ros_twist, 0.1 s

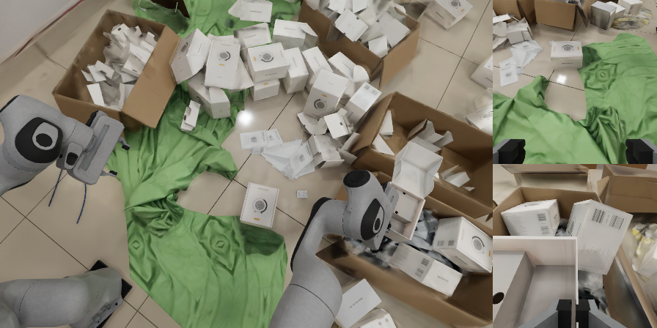R 721 -322 229, 2 -70 -71, -100 -5 2, 3. L 403 484 340, 17 -55 -82, -95 -30 1, 78. Camera 386 12 1092, 28 18 -94, 56 -83 1

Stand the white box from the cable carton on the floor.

right_twist: {linear: {x: 0.004, y: -0.002, z: 0.066}, angular: {x: 0.00, y: 0.00, z: 0.00}}
right_gripper: {position: 0.001}
left_twist: {linear: {x: 0.000, y: 0.000, z: 0.000}, angular: {x: 0.00, y: 0.00, z: 0.00}}
left_gripper: {position: 0.078}
